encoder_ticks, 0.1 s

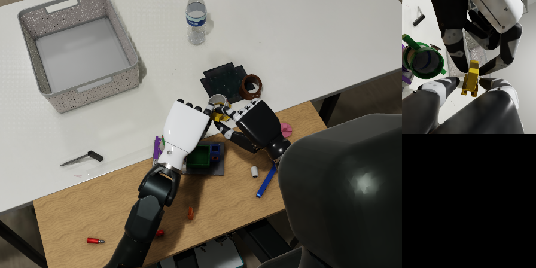R joints -23 -6 15 -33 -74 9 34, 459 -44 248, 73 64 -24, 44 -16 88, 25, tips -21 53 216, -14 93 210, -21 60 145, -42 70 137, -64 81 133. L joints -38 18 -28 -15 62 -5 -14, 463 -34 253, 32 -80 -50, 46 -33 82, 10, tips 25 102 182, 18 135 180, 26 99 132, 45 106 120, 66 117 112. Camera -4 184 1107, 44 -18 -88, -38 -93 0
1784,1982,2213,1673,1202,2152,2430,25,-21,53,216,-14,93,210,-21,60,145,-42,70,137,-64,81,133,1612,2256,1734,1877,2758,1990,1891,10,25,102,182,18,135,180,26,99,132,45,106,120,66,117,112

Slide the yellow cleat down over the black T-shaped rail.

1786,1979,2206,1623,1203,2160,2478,35,-21,53,216,-14,93,210,-21,60,145,-42,70,137,-64,81,133,1611,2259,1737,1876,2754,1990,1887,0,25,101,183,18,135,181,26,99,132,45,106,120,66,117,112
